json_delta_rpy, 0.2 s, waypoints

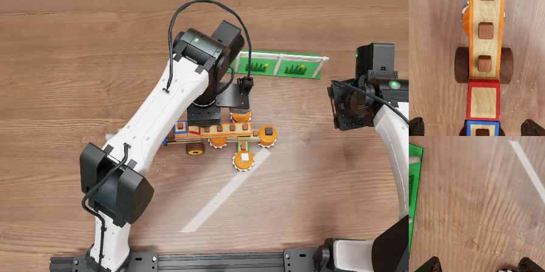R 344 -277 167, 36 -3 -93, -92 -17 -35, 44. L 329 33 185, 1 -2 -100, -100 -2 -1, 58. Camera 20 38 903, 33 -1 -94, -2 -100 0

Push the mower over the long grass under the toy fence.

{"right": {"rotation": {"roll": 0.1, "pitch": 0.0, "yaw": 0.0}}, "left": {"position": {"x": -5.5, "y": 7.2, "z": -11.7}, "rotation": {"roll": 1.4, "pitch": 0.7, "yaw": 0.0}}}
